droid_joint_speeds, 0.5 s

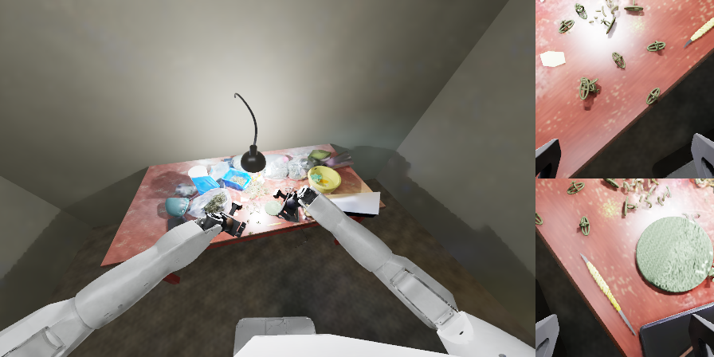R joints -26 -27 42 89 6 -51 50, 598 -30 143, 22 45 -87, 90 -43 1, 89. L joints 16 55 -45 -111 66 50 -20, 512 203 150, 44 -25 -86, -49 -87 -1, 89. Torso joints -205. Base. Camera 158 58 837, 70 -2 -72, -2 -100 1

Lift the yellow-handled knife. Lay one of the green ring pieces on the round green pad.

[-0.16, -0.01, 0.27, -0.12, 0.09, 0.17, 0.20, 0.23, 0.01, -0.23, 0.06, 0.14, 0.37, 0.12, -0.53, 0.20, 0.000, 0.000, 0.000, 0.000]
